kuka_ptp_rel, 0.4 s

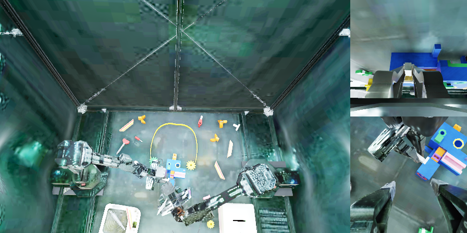R joints 25 25 -10 -42 73 97, -98 31 146, 55 33 -77, 53 -85 0, 48. L joints 4 7 48 49 -16 -40, -14 54 45, -16 -72 -68, 98 -19 -3, 10. Camera -226 20 1231, 44 -2 -90, 1 -100 2

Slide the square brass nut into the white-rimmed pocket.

R: GRIP(48.7)
L: PTP_REL {A1 -0.08, A2 0.35, A3 -0.33, A4 0.10, A5 0.31, A6 -0.08}
L: GRIP(22.3)
